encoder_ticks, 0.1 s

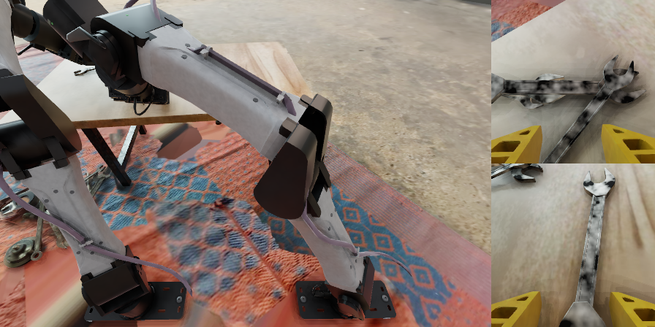R joints 60 126 143 -63 33 41, 344 209 307, 76 24 -60, 18 -97 -17, 45. L joints 28 123 150 -80 35 46, 470 366 331, 70 -26 -67, -44 -89 -11, 41. Camera -88 -3 554, 66 -1 -75, -1 -100 1
2735,3484,3676,1335,2427,2519,45,2367,3452,3754,1133,2442,2572,41

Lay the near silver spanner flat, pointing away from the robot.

2734,3505,3753,1261,2431,2515,46,2375,3497,3770,1108,2533,2747,42
